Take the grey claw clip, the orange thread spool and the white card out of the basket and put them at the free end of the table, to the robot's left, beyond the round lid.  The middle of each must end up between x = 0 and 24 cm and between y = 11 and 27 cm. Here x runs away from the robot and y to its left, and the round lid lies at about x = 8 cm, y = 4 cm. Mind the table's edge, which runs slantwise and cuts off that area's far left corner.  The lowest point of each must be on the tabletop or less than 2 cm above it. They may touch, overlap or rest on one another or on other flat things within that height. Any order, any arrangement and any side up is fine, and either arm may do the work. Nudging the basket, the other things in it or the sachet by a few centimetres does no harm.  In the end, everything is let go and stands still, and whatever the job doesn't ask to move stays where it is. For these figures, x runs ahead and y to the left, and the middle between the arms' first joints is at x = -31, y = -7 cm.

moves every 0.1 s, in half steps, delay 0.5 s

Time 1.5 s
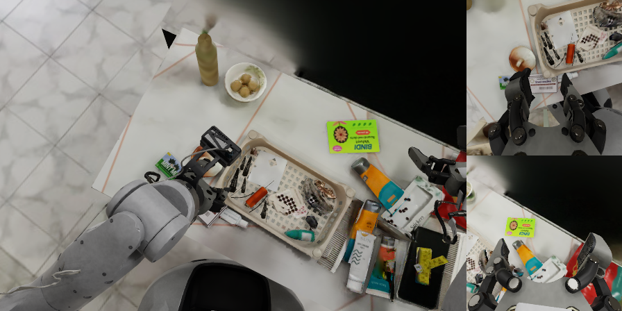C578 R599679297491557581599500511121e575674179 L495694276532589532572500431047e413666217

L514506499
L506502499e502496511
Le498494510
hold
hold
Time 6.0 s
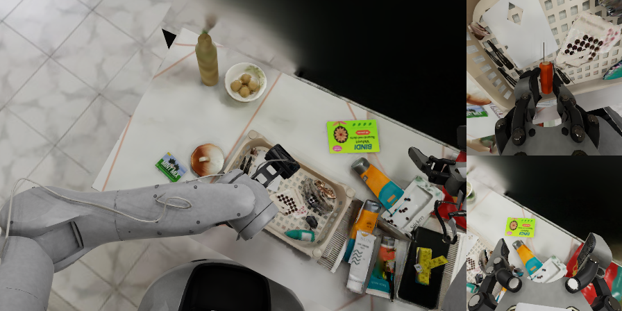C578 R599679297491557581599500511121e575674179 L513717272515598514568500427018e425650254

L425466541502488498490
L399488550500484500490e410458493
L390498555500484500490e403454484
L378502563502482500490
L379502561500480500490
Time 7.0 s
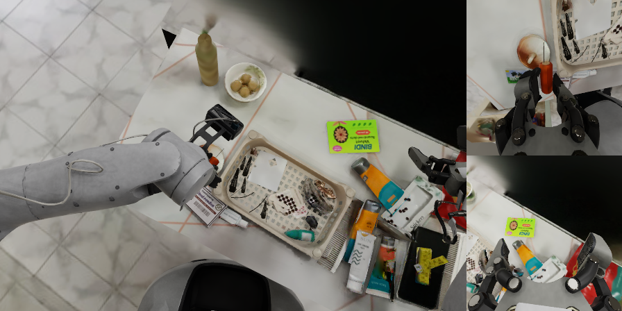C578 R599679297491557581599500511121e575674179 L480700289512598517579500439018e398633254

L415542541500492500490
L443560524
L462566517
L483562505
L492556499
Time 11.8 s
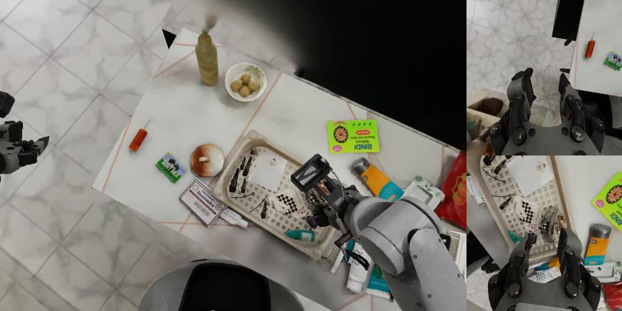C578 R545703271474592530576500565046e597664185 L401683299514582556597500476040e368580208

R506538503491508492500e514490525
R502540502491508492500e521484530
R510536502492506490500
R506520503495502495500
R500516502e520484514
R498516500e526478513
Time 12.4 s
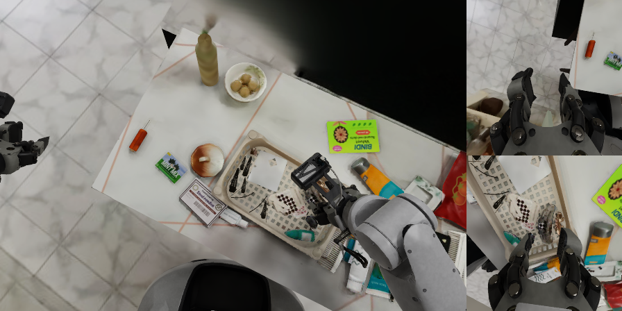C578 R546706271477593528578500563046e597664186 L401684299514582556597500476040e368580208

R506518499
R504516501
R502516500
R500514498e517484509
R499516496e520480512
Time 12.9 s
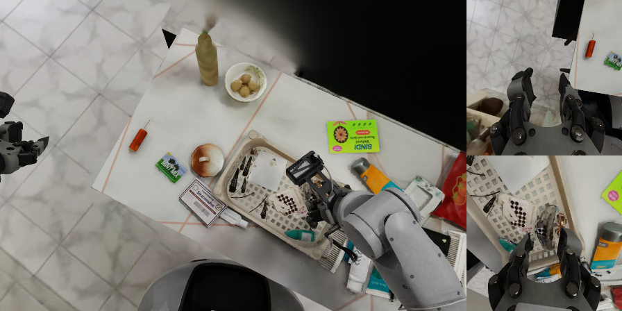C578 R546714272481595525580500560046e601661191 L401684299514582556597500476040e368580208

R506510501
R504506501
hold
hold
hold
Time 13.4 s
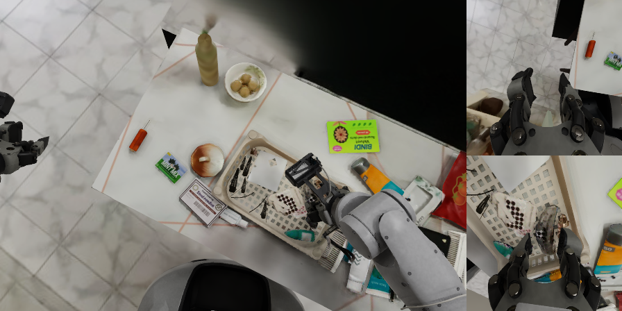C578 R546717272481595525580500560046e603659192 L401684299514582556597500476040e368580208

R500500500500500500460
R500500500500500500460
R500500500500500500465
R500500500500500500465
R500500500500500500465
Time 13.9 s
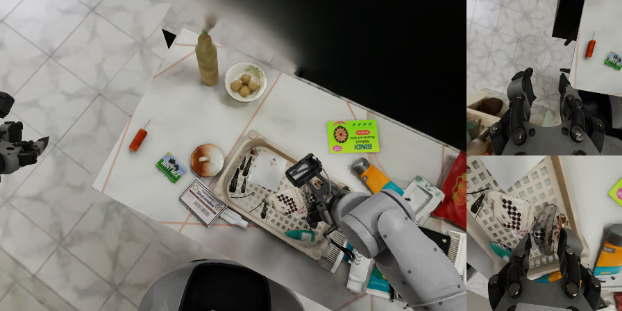C578 R547718272482595525580500560046e605658193 L401684299514582556597500476040e368580208

hold
hold
hold
hold
R500488500
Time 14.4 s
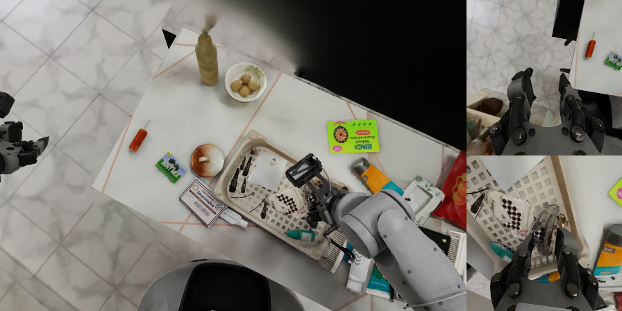C578 R547718272482595525580500560036e605657193 L401684299514582556597500476040e368580208

R500478500
R497454504
R499436504e525472521
R488422512e524470537
R483416517
R454432530506496503490
R429450542507496505490e475500569
R405476549505496505490e458504584
R395490560507492503490
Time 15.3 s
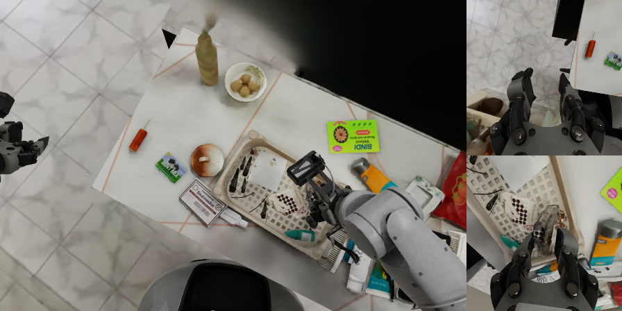C578 R546707272482596523580500560036e606655198 L401684299514582556597500476040e368580208

R383498561507492505490
R379498561507494507490
R377498560507494507490e426490582
R379498561505494507490e428480582
R387496562507492503490
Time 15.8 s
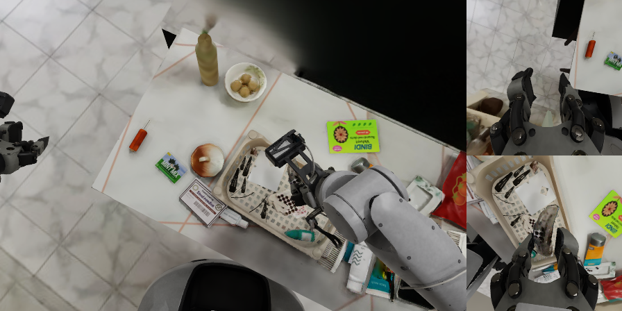C578 R529698282479594527578499562036e599654214 L401684299514582556597500476040e368580208

R385496560507494505490
R381498557505494505490
R381500557505494505490e399470550
R382500555504496503490e394462545
R390502555
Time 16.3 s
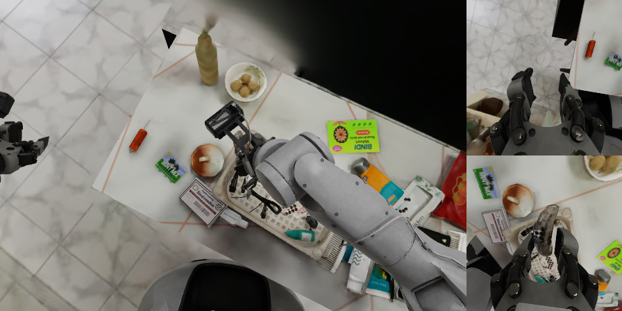C578 R504698296474592530576500565036e582655230 L401684299514582556597500476040e368580208

R404518545
R420536536
R447554521
R466558510
R483554503
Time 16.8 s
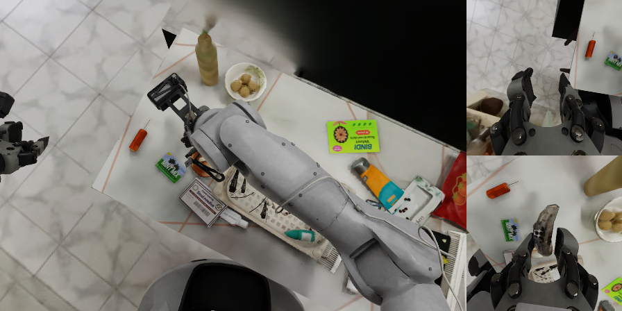C578 R473700312470589533574500568036e556649242 L401684299514582556597500476040e368580208

R490548498
R494534497
R497524495
R496512497
R496504497
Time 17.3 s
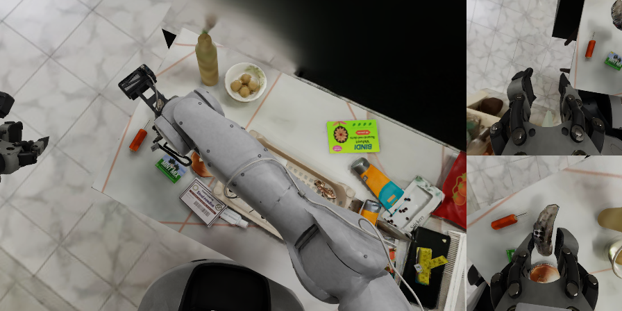C578 R462712318470589533573500568036e538643243 L401684299514582556597500476040e368580208

R494498497
R496498497
R496498497
hold
hold
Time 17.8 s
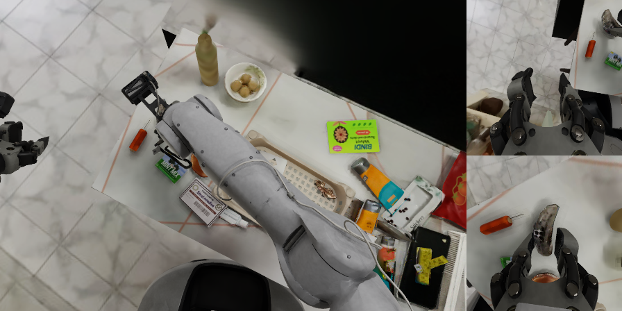C578 R461717318470589533573500568036e534643242 L401684299514582556597500476040e368580208

hold
R498500500500498500535
R500500500500498500535
R500500500500500500530
R500500500500500500511
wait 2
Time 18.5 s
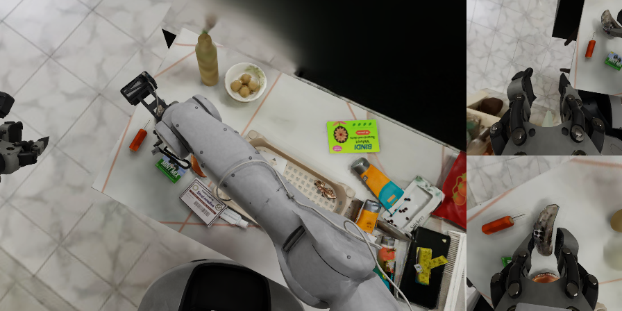C578 R461717318470589533573500568038e534643242 L401684299514582556597500476040e368580208

hold
hold
hold
hold
hold
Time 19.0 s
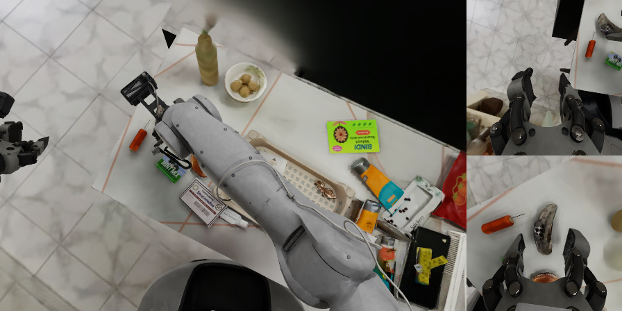C578 R461717318470589533573500569069e534642243 L401684299514582556597500476040e368580208

hold
Re511480518
Re518456534
R514498513505500495500e515440539
R517496517507498493500e504434535
R515496515507498493500e491430527
R512496512505498493500e476430518
R510496512505496493500e468440508
R510492514507496493500
R508492514507498495500
R499498504
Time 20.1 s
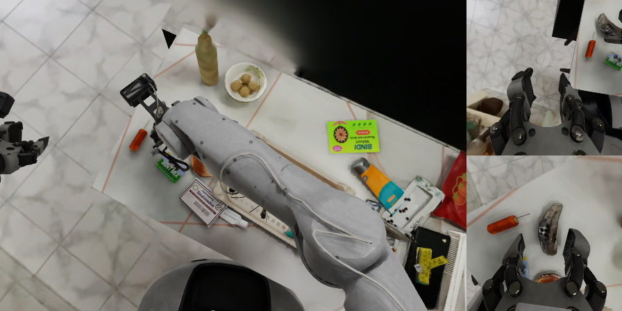C578 R460718316467589531574504567069e536631249 L401684299514582556597500476040e368580208

hold
hold
hold
hold
R500484500500500500509
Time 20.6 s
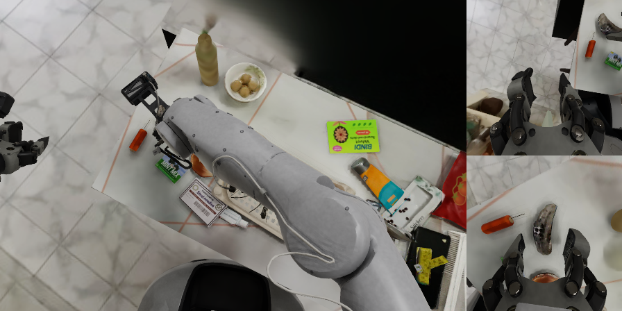C578 R461717318469589533573500568069e533621251 L401684299514582556597500476040e368580208

R500468500500500500509
R509440498498502498505
R520420494498506498500
R545426486494516497500e569442525
R570442475489526494500e578454521
R593468459481538492500
R607482451479544490500
R609492451479544490500
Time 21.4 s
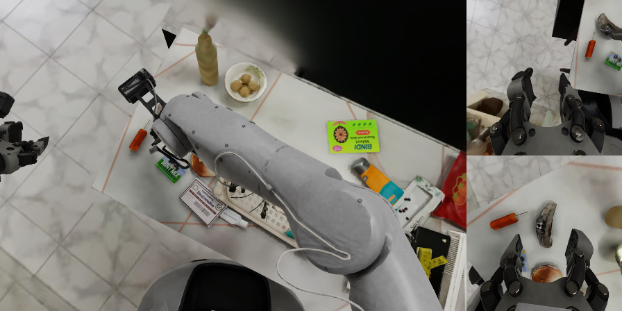C578 R462708316471590533575500567078e538615254 L401684299514582556597500476040e368580208

R602492454481544492500
R593494459482550497500
R587494461484552501500
R587498457483554503500
R590500456483554503500e549438489
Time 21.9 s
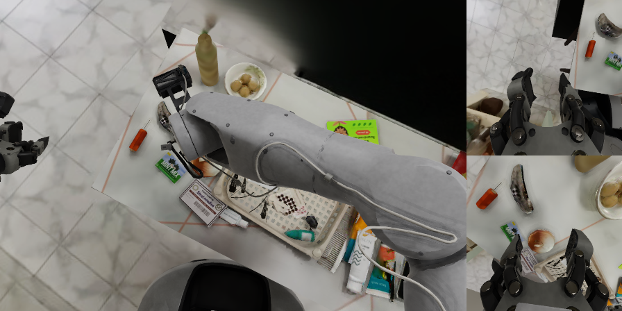C578 R483701308487596527591501541078e554606257 L401684299514582556597500476040e368580208

R594510467486550499500
R590524474488546498500
R561548479490532498500e522504494
R533560486494520499500
R516550493498510500500
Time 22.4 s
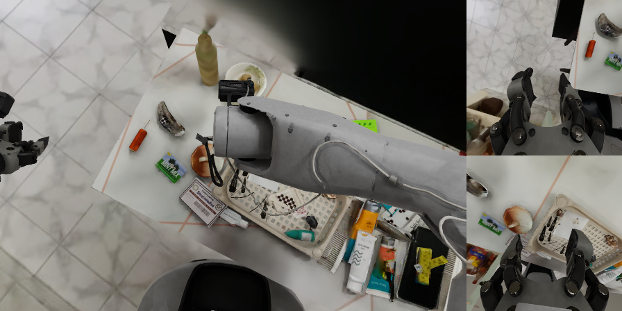C578 R505700296497599513600503496078e570604256 L401684299514582556597500476040e368580208

R505538495e478498506
R500516500e477484506
R505502505
R499496504
R500498502
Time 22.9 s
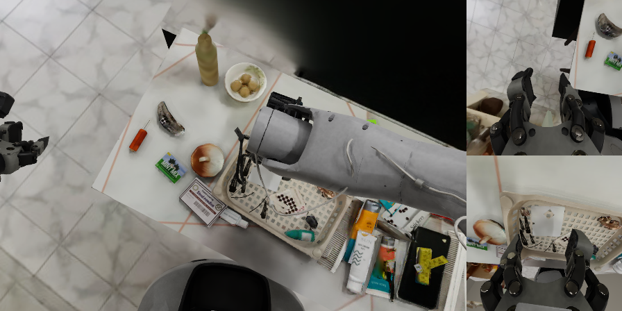C578 R520710291501600505594501466078e576601255 L401684299514582556597500476040e368580208

hold
R500504500
R502508498
R503514496500502500500e479486504
R503514494e473480505
R506510499501502496500
R502510498
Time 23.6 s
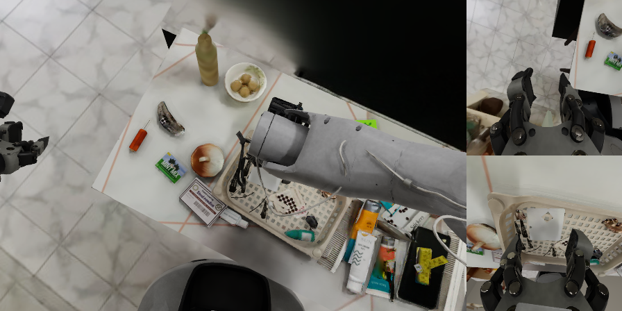C578 R520713290501600505594501465078e573601256 L401684299514582556597500476040e368580208

R500508498e479486502
R500510498e473482503
R503510505
R502512502
R500514498
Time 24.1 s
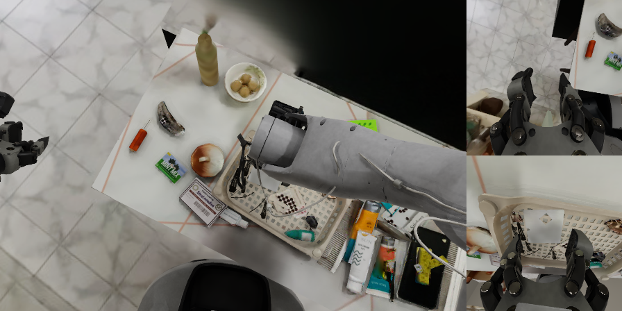C578 R521716289501600505593501463078e570599256 L401684299514582556597500476040e368580208

R500516498e481496503
R500512500e477492502
R502508502
R502506502
R500508500
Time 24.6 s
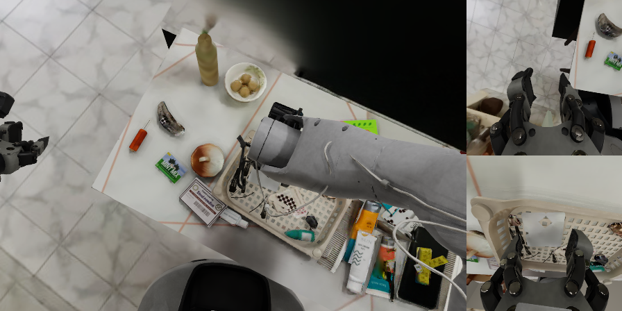C578 R521719289501600505593501463078e566598257 L401684299514582556597500476040e368580208

R498510498
R498508498e486496501
R500500500
hold
hold
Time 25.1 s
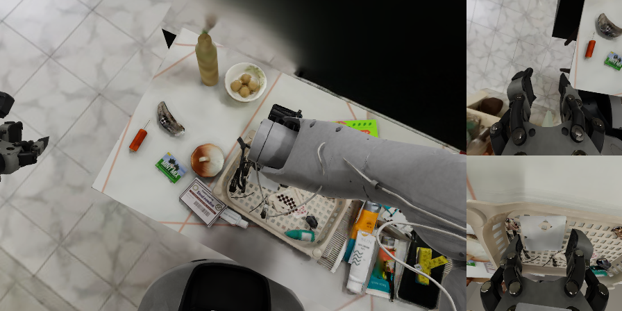C578 R521722289501600505593500463078e563598257 L401684299514582556597500476040e368580208

hold
hold
R500500500500502500494
R498500500500502500494
R498502500500500500487
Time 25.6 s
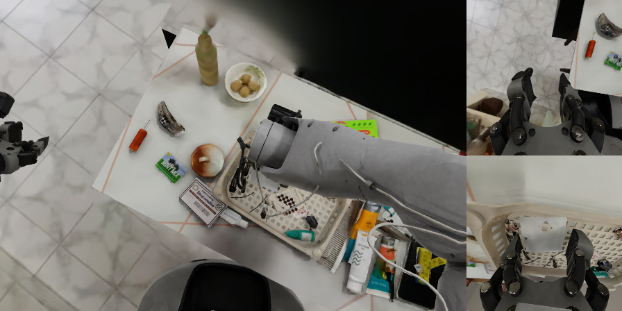C578 R521722289501600505593501463079e561598257 L401684299514582556597500476040e368580208

R498502500500500502487
R496502497500500502487
R496504497500500502487
R494504497500500502487
R494504497500500502494
R494504497500500502494
R495504495500500502494
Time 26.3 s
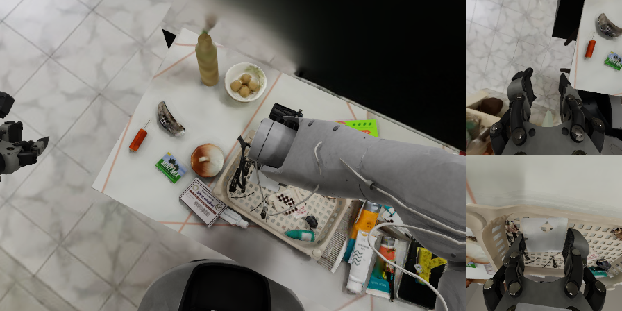C578 R521722290502600505593500462066e561598257 L401684299514582556597500476040e368580208

R497504495500500502504
R495504495
R495504495
R495504495
R495504495
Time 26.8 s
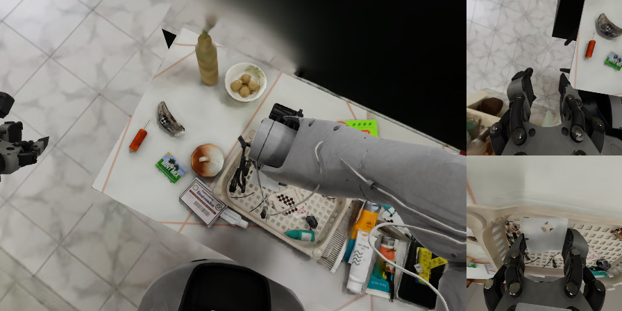C578 R521722290502600505592500462065e562597257 L401684299514582556597500476040e368580208

R497504495
R497504495
R495494495
R495486495
R496466497
R500450502
R497432504502496500500e498438489
R497420504502494500500e495426483
R482420507506482499500
R466426506508474500500
R432452503508466501500
R411476506510462502500
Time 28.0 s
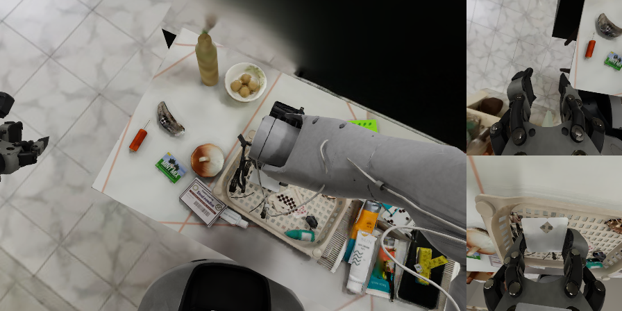C578 R521715289501600504593501463065e562592256 L401684299514582556597500476040e368580208

R387494505510454500500
R377500507512448500500
R369504504514444503500
R371506502512444502500e439540501
R369506502512446500500e443550501
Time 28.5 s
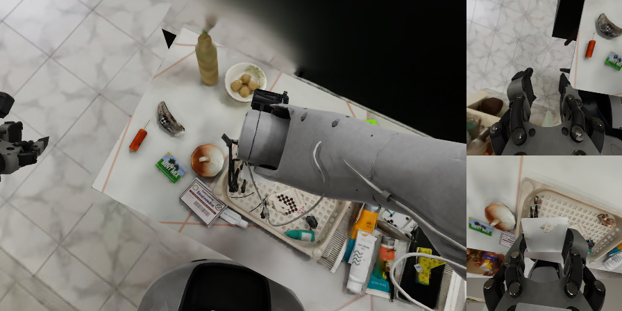C578 R512699290499600510598502483065e557579253 L401684299514582556597500476040e368580208

R367506501511450504500
R380522500509456504500
R398536503508464501500
R428554495502484502500
R449566488495500505500
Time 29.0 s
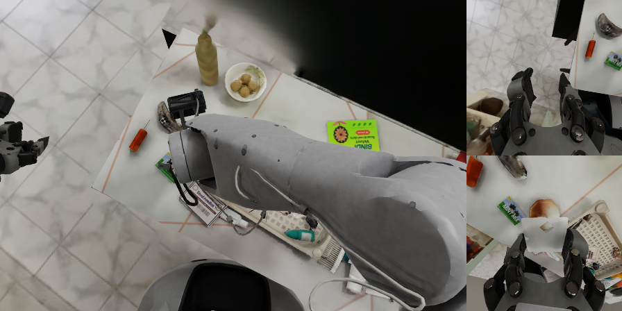C578 R482699293492598519595501531065e540585253 L401684299514582556597500476040e368580208

R472566489495502503500
R483558491495504503500
R493540493
R497528493
R498512498
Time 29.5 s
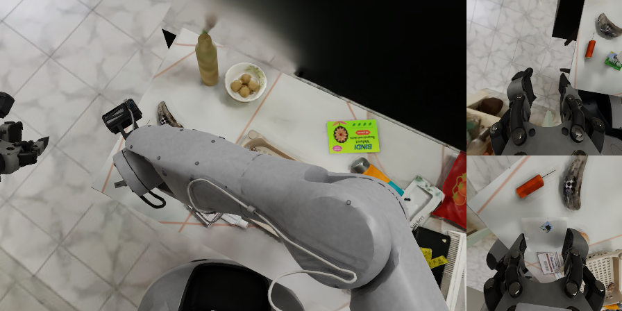C578 R459707294485596524581498559064e530604253 L401684299514582556597500476040e368580208

R498504498
hold
hold
R498500500500500500514
R498500500500500500513
